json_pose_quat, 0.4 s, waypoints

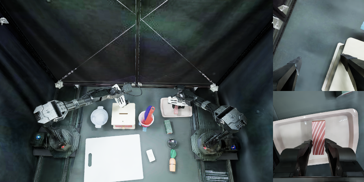R 245 -283 52, 1 0 -100, 11 99 0, 25. L 276 66 127, 28 -49 -83, -90 -42 -6, 65. Camera -213 -2 1229, 44 0 -90, 2 -100 1
{"right": {"position": [0.245, -0.283, 0.052], "rotation": [0.007, 0.055, 0.998, 0.002], "gripper": 0.025}, "left": {"position": [0.276, 0.066, 0.127], "rotation": [0.135, 0.802, -0.519, 0.262], "gripper": 0.065}}

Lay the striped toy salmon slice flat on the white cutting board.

{"right": {"position": [0.113, -0.200, 0.121], "rotation": [0.008, 0.006, 1.000, -0.001], "gripper": 0.000}, "left": {"position": [0.276, 0.066, 0.128]}}
